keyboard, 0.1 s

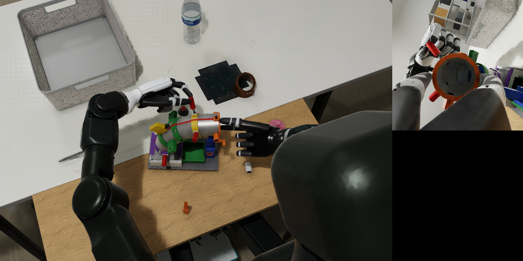R 65 932 523, -94 -2 35, 8 96 28, 61, tips -19 32 218, -12 106 212, -21 60 145, -42 70 137, -64 81 133. L -11 870 563, 99 -7 -15, 17 41 90, 12, tips 25 101 183, 18 136 181, 26 99 132, 45 106 120, 66 117 112. Camera 1107, 0 88 48, 100 0 0

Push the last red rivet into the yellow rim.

R> x45 L> x12
